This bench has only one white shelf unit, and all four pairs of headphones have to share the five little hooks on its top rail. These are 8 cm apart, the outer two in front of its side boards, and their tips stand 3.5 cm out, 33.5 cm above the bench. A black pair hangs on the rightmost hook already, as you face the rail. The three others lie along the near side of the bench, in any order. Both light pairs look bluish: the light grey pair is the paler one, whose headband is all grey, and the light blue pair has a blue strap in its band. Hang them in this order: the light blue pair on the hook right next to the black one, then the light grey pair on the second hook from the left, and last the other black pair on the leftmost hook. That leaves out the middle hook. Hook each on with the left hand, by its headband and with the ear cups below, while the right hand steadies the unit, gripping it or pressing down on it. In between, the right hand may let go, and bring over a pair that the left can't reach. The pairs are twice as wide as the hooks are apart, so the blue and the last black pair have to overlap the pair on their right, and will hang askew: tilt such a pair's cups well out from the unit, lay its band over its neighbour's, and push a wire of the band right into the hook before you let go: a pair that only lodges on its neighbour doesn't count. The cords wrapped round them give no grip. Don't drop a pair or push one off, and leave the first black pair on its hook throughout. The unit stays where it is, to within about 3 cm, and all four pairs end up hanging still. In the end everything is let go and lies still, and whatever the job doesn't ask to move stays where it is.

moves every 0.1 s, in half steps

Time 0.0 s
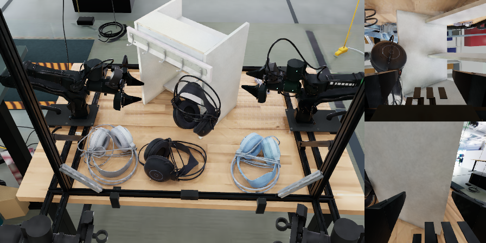C545 R564713517406511533533498594080 L465718507598517497504494600080

R498506475504492486500 L507482481484500501500
R496514452508486473500 L514468460469498501500
R497520420516474457500 L523440436449496501500
R499524401521464446500 L528432425437494502500
R504524390522458442488 L529424417431490501487
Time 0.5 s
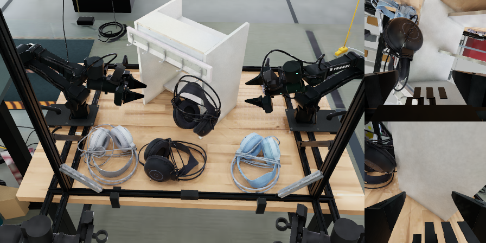C545 R564717500409538516508479597078 L470706493598517493501531595077

R509524390522458442488 L528426414431488501487
R512522387520462443483 L528426414431486501482
R514522388517464444489 L528426414431486501488
R518524389514470445485 L527426411432486500483
R520526390514474445490 L527428411432484500489
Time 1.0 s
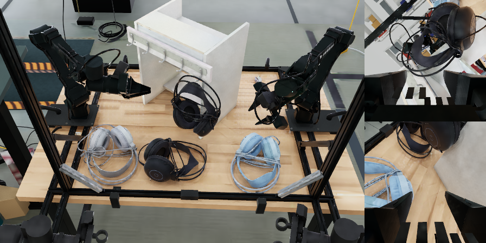C545 R568723472437578501464470588054 L477687471599514496492579561050

R520524390511482448485 L529430412433482498484
R519524392511486448490 L527428411432482495489
R519524392507488451486 L529428412431482492483
R521526393506492452490 L527428411431482492489
R519528392504494453486 L527428411430482490490
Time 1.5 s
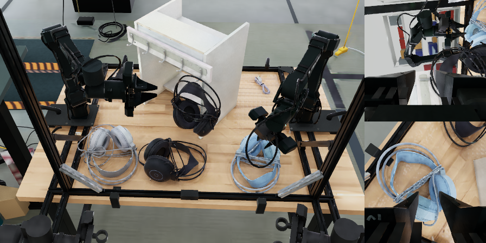C545 R573729445476597503444484582032 L485669449600508505491600503027

R518530394504496453490 L528430416433482489500
R517532396501498450493 L522444429443488489500
R516532397499500449500 L517456444455490493500
R514528416499502455500 L510478469478494496500
R512524435497502463500 L502494490492498498500
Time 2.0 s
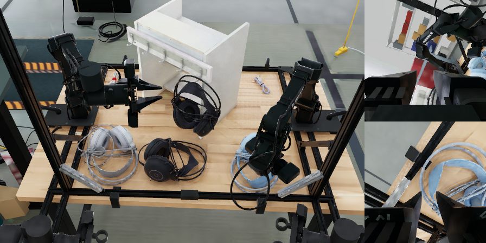C545 R577737422516599504442506581024 L489658435599505512500594465023

R507514466498502479500
R501506489499502493500
hold
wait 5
R503518499
R507536499
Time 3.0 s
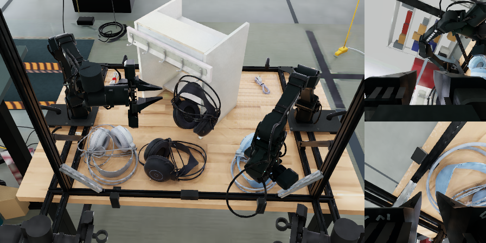C545 R578740419522598503444510582024 L489658435599505512500594466023

R509548500
R511550501
R509544500
R506534501
R504530500501500498491
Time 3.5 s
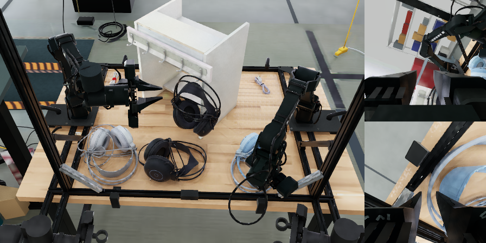C545 R580751419522598503444510582022 L489658435599505512500594466023

R506530501501500498491
R504518500501500498491
R502506501500502500495
hold
hold
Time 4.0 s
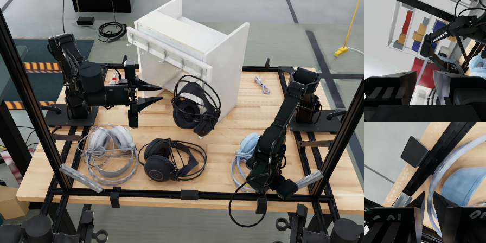C545 R580754419522597503444510582012 L489658435599505512500594466023

hold
hold
R500500500500500500489
R498500499500500500489
R501500498500500500494
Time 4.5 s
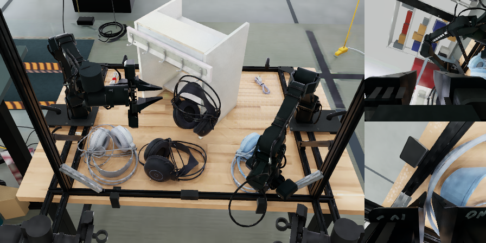C545 R580754420522597503445510583007 L489658435599505512500594466023

R501500498500500500494
R502502501500500500494
hold
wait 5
R501486518
R502472538
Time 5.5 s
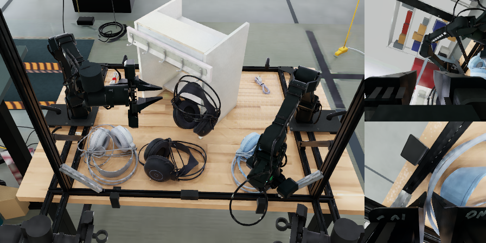C545 R581752421522598502444510582007 L489658435599505512500594466023

R491460544502502505494
R479456541501506512495
R447448506497520530495
R417442480495536544495
R409432463492548547495
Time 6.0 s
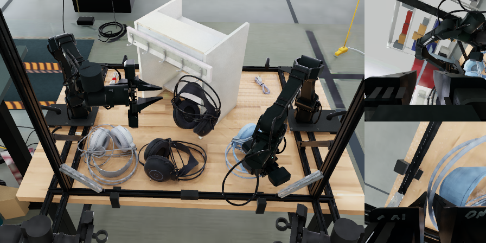C545 R569740423501600498458502591007 L489658435599505512500594466023

R417430460485552542495
R426426460478552538495
R432426462473552534495
R435422464468554531495
R435422468464552530495
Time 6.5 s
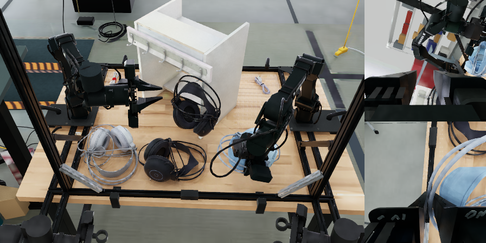C545 R551724413468594486501515599007 L489658435599505512500594466023

R435416474462550529495
R435414479460546530495
R431406488456542533495
R427404495454540534495
R424400507456536537495
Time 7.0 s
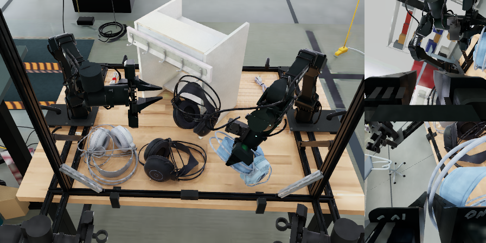C545 R534703408437573473526552581007 L489658435599505512500594465023

R424400516462532540495
R424402527468528540495
R426404532472524542495
R428402537476524546495
R430402538481524546495
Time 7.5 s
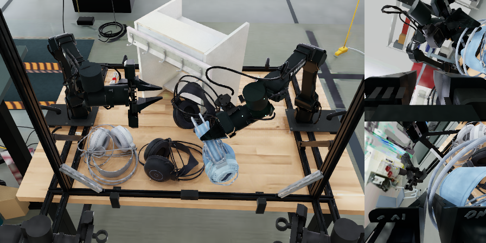C545 R514681413410537476517579559007 L489658435599505512500594465023

R431402539483526547495
R431402536483528547495
R443420524485526542495
R455434517487522534495
R476464509492512516495
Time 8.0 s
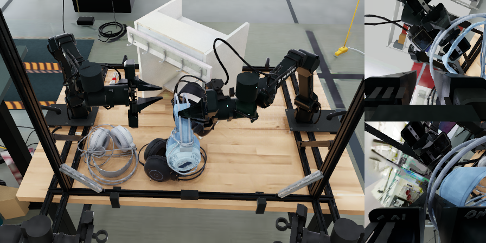C545 R499662418400503491498588548007 L489658435599505512500594465023

R493484506497506505495
R500494504
R501494503
R501496503
R501492503
R502496501
